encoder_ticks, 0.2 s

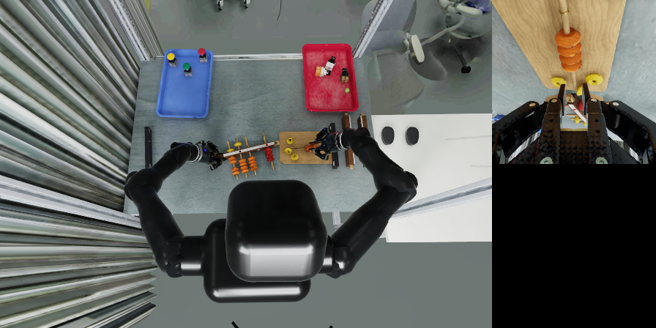R joints -66 -47 94 -68 -127 43 -2, 447 -252 88, 18 51 -84, -98 11 -14, 24. L joints -56 31 -94 -61 -42 -32 -6, 420 143 15, 17 -60 -78, 96 26 0, 21. Camera 8 14 1247, 30 2 -96, 1 -100 -2
1301,1513,3120,1276,601,2542,2028,24,1413,2401,976,1352,1567,1679,1977,21

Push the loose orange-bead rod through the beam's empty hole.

1294,1556,3125,1346,608,2589,2065,25,1413,2401,976,1352,1567,1679,1977,0
